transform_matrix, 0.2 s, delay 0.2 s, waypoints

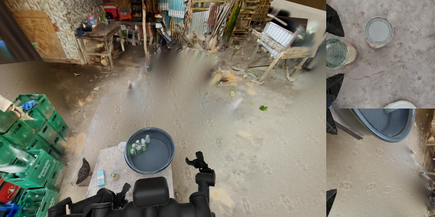R 481 -339 198, 78 21 -59, 26 -97 0, 95. L 180 245 65, 15 -9 -98, -49 -87 0, 70. Camera -64 -55 1442, 68 -4 -73, -8 -100 -1
right matrix: 0.571 0.257 0.780 0.481 0.149 -0.966 0.209 -0.339 0.807 -0.004 -0.590 0.198; gripper: 0.095
left matrix: 0.856 -0.495 0.152 0.180 -0.487 -0.869 -0.088 0.245 0.176 0.001 -0.984 0.065; gripper: 0.070

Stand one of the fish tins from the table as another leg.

left matrix: 0.854 -0.498 0.151 0.200 -0.489 -0.867 -0.089 0.243 0.175 0.003 -0.985 0.085; gripper: 0.071
